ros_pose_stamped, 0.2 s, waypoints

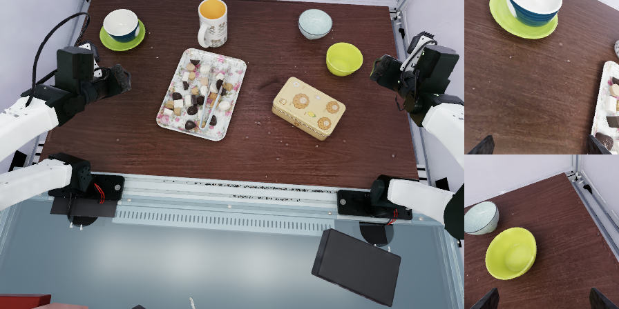R 355 -416 146, 83 -3 -56, -18 -96 -23, 79. L 290 344 108, 73 -7 -69, 20 -93 30, 81. Camera -157 -6 780, 34 1 -94, 6 -100 1
right_pose: {position: {x: 0.3547, y: -0.4157, z: 0.1460}, orientation: {x: -0.871, y: 0.138, z: -0.468, w: 0.059}}
right_gripper: {position: 0.0795}
left_pose: {position: {x: 0.2895, y: 0.3441, z: 0.1075}, orientation: {x: 0.905, y: 0.152, z: 0.383, w: 0.101}}
left_gripper: {position: 0.0811}

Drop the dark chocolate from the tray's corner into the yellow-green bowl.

right_pose: {position: {x: 0.3989, y: -0.4162, z: 0.1353}, orientation: {x: -0.918, y: 0.018, z: -0.380, w: 0.107}}
right_gripper: {position: 0.0641}
left_pose: {position: {x: 0.3446, y: 0.2596, z: 0.1258}, orientation: {x: 0.915, y: 0.055, z: 0.381, w: 0.122}}
left_gripper: {position: 0.0677}
